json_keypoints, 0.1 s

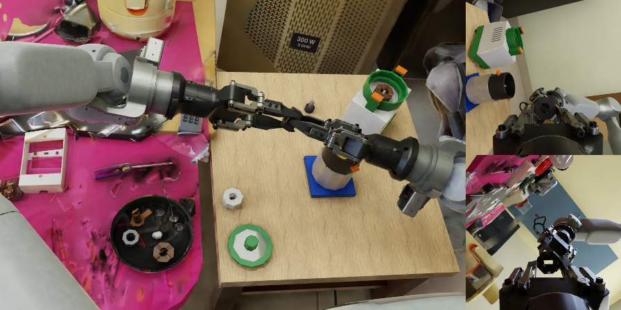R 441 -19 231, 34 94 9, -74 21 64, 35. L 442 -6 233, -10 -98 -19, -16 -17 97, 35. Camera 3 205 869, 50 -16 -85, -9 -99 14
{"right": {"points": [400.7, -131.4, 220.5, 461.6, -24.7, 213.3, 421.0, -13.3, 248.7]}, "left": {"points": [454.7, 111.1, 255.4, 437.8, -10.8, 259.8, 446.7, -1.4, 205.9]}}

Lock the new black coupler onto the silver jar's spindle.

{"right": {"points": [400.7, -131.4, 220.5, 448.7, -21.0, 224.6, 433.9, -16.9, 237.4]}, "left": {"points": [454.6, 111.1, 255.5, 436.7, -12.0, 266.3, 447.6, -0.3, 199.6]}}
